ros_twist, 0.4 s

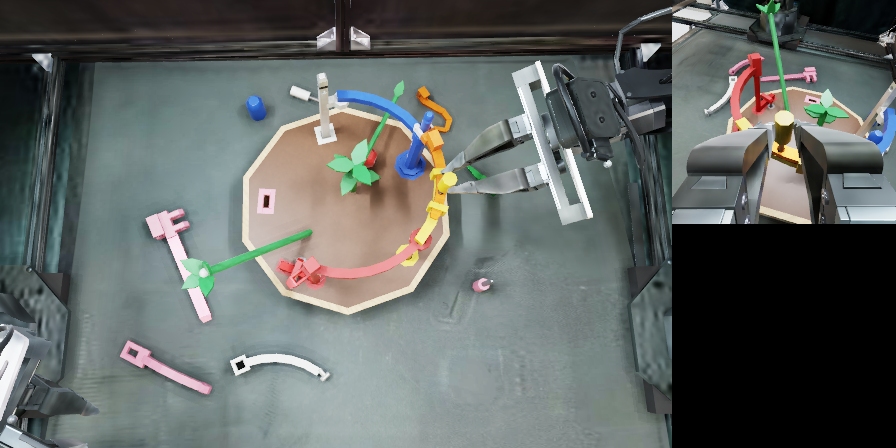R 159 -111 215, -20 89 -41, 96 25 8, 13. L -76 248 212, -20 -46 -87, 93 -37 -1, 24. Camera 2 5 718, 22 1 -98, -1 -100 -1

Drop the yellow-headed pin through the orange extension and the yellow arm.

right_twist: {linear: {x: 0.000, y: 0.000, z: -0.013}, angular: {x: 0.00, y: 0.00, z: 0.00}}
right_gripper: {position: 0.000}
left_twist: {linear: {x: 0.000, y: 0.000, z: 0.000}, angular: {x: 0.00, y: 0.00, z: 0.00}}
left_gripper: {position: 0.024}
